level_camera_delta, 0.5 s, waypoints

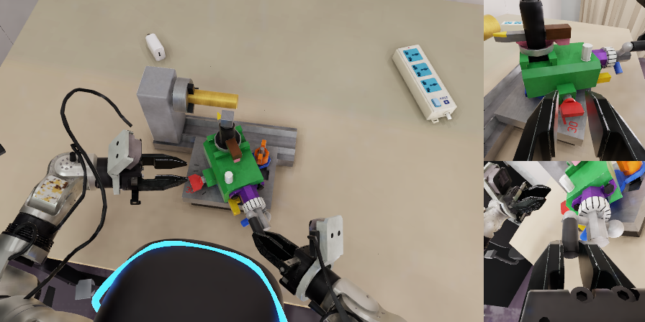R 31 588 175, -69 25 67, 61 70 37, 15. L -101 589 286, 97 21 12, 13 -3 -99, 26. Camera 710, 0 89 46, 100 0 0

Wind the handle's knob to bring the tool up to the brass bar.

R521518514501509495485 L500500500500500500501
